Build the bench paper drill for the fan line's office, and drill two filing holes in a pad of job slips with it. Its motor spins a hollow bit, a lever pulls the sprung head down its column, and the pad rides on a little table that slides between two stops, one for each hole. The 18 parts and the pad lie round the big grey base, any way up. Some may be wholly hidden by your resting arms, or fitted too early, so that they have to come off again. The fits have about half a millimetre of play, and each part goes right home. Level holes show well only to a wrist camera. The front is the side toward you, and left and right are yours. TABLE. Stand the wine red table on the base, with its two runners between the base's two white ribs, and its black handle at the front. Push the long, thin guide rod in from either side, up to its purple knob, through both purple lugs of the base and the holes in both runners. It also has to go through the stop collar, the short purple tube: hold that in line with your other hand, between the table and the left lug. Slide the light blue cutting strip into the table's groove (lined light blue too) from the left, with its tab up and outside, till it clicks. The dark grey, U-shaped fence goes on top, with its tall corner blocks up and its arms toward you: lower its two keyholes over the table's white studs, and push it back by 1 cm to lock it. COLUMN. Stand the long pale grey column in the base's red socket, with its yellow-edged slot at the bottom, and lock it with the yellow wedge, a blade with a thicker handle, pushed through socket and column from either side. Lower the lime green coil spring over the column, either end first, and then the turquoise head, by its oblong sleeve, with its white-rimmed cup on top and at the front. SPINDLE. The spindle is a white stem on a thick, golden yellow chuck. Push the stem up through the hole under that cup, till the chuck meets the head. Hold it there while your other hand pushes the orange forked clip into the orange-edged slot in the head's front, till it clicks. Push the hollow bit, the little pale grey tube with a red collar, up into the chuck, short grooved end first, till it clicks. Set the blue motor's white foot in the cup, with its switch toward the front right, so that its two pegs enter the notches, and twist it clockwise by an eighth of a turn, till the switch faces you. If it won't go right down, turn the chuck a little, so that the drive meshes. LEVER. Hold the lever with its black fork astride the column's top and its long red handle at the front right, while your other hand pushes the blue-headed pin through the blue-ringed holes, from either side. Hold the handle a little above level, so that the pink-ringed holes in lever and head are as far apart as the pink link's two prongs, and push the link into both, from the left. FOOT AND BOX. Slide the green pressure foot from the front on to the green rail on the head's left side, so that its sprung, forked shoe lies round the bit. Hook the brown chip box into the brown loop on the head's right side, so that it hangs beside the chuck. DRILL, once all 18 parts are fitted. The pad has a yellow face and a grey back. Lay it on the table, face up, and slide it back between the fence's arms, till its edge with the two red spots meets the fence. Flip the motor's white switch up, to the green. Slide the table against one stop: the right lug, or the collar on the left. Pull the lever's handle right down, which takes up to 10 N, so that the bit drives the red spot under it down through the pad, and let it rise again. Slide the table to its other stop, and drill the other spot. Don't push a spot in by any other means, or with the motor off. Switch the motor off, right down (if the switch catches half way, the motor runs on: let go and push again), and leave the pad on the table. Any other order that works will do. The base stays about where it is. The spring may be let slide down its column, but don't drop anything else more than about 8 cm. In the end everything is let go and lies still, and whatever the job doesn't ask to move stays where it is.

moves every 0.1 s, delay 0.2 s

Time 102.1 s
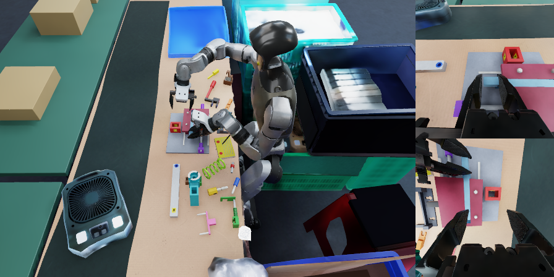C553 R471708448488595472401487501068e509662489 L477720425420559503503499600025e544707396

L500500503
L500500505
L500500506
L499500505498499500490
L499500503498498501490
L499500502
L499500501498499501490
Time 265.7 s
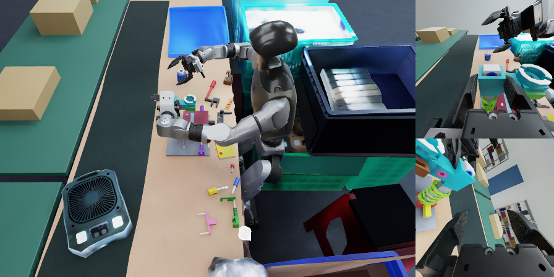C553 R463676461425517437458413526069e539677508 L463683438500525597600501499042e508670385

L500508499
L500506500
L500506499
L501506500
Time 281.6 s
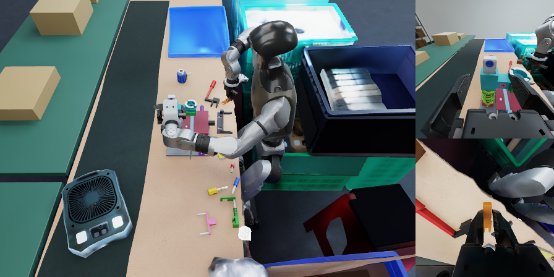C553 R525727485500600500563500422014e545663513 L464682430491519598600503509070e514673375

R499498498
hold
hold
hold
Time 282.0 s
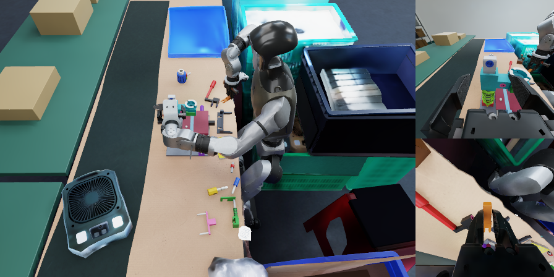C553 R525726485499600499563500422014e545660513 L464682430491519598600503509070e514673375

hold
L501500494499500501500
L502501488498500502500
L503501484498500503500
L504501484498501504500
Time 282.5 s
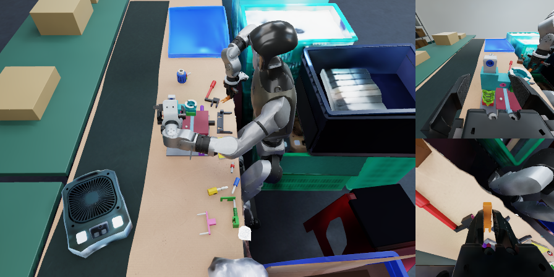C553 R525726485499600500563500422014e545660513 L464682428490520597599503510070e514673374

L504500484498501504500
L503500483497501504500
L502500484498500503500
L502503485497500504500
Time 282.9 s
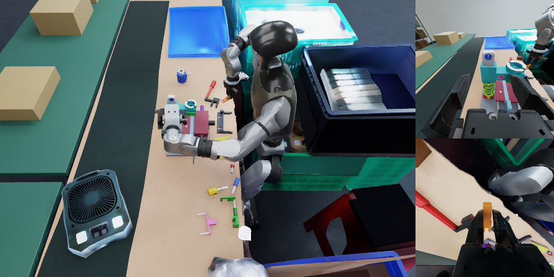C553 R525725485499600499563500422014e545660513 L465682423490522597599507508070e516673371

L503505484496500506500
L504505483495500507500
L504505483495500507500
L505504484495501507500
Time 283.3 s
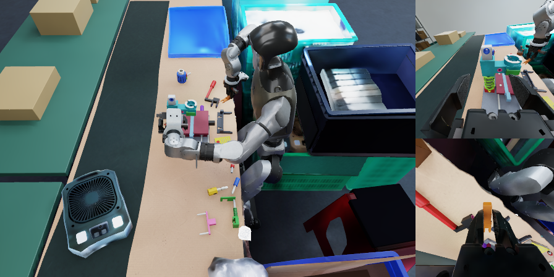C553 R525726485500600500563500422014e545660513 L466684417489525596599513508070e518673369

L505504486496501506500
L505505486495501507500
L505507486494501508500
L506507485493501509500
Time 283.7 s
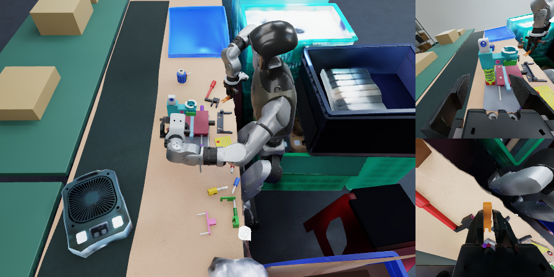C553 R525726485500600500563500422014e545660513 L468686412488530595598520506070e520673366

L507507485493501509500
L505505489494501507500
L505506490494502507500
L506507489493502507500
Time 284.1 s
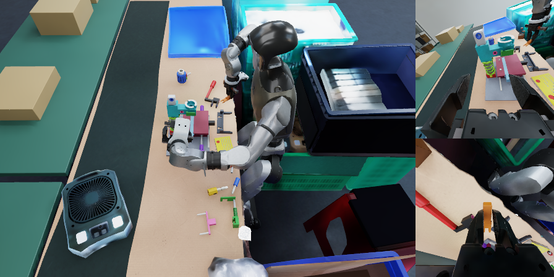C553 R525726485500600500563500422013e545660513 L470688407486536592595530503070e522673364

L507509486492502508500
L507508487492501508500
L507509488492502509493
L508509488491502509493
